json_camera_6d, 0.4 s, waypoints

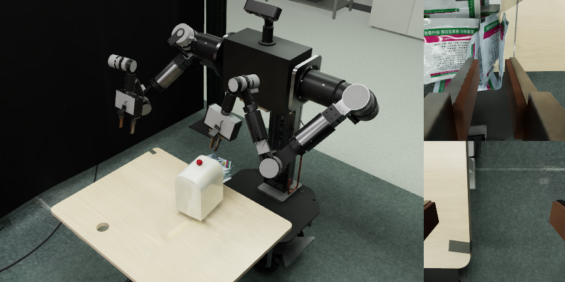R -392 -61 2167, -15 92 37, -74 -35 57, 74. L 8 23 1904, -26 79 55, -76 -52 39, 17. Camera 1321, 0 -83 -56
{"right": {"position": [-0.392, -0.061, 2.167], "rotation": [-0.655, 0.193, -0.730, -0.741, -0.353, 0.572], "gripper": 0.074}, "left": {"position": [0.008, 0.023, 1.904], "rotation": [-0.599, 0.310, -0.738, -0.756, -0.523, 0.393], "gripper": 0.017}}

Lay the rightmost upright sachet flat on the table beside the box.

{"right": {"position": [-0.392, -0.061, 2.167], "rotation": [-0.655, 0.193, -0.730, -0.741, -0.353, 0.572], "gripper": 0.074}, "left": {"position": [0.008, 0.021, 1.913], "rotation": [-0.596, 0.306, -0.743, -0.757, -0.524, 0.391], "gripper": 0.016}}
